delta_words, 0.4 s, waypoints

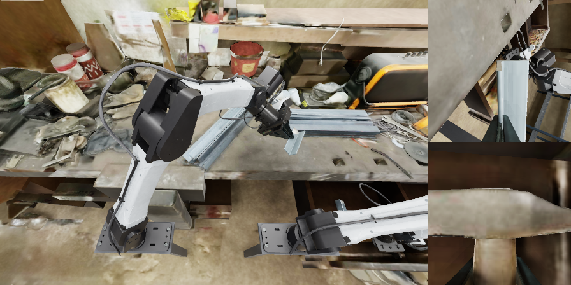R 609 730 80, 43 90 -4, -5 -2 -100, 28. L 244 438 340, 77 58 -29, 50 -81 -30, 3. Camera 561, 0 81 58, 100 0 0

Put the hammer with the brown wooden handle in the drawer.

R right 6 away 4 tipaway 1 tipright 2 open 24 L tipaway 0 close 3
